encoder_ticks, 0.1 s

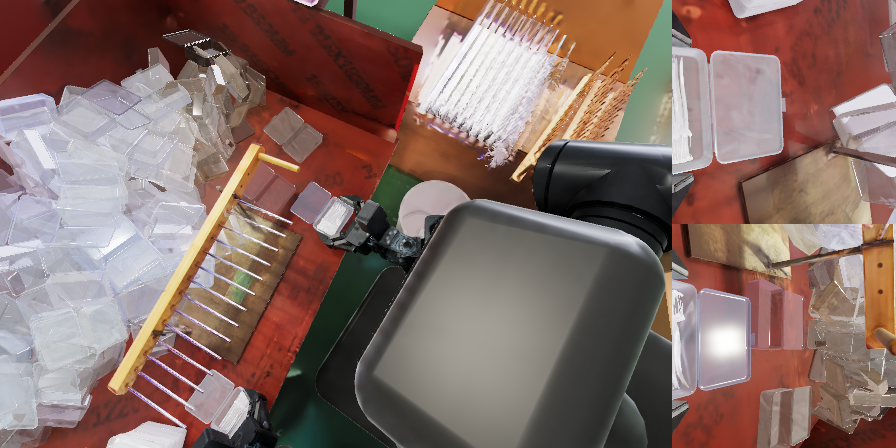R joints 39 -19 22 -123 -10 9 -30, 312 -152 21, 91 -1 -40, -1 -100 0, 86. L joints 29 84 -42 -133 67 -12 46, 248 288 16, 68 -4 -73, -5 -100 1, 87. Camera 171 38 798, 15 -22 -96, -83 -55 0
2495,1834,2301,653,1930,2153,1711,86,2376,3009,1567,534,2813,1909,2576,87

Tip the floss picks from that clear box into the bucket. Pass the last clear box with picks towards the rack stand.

2503,1831,2301,634,1930,2165,1709,73,2378,3030,1566,520,2819,1896,2580,72
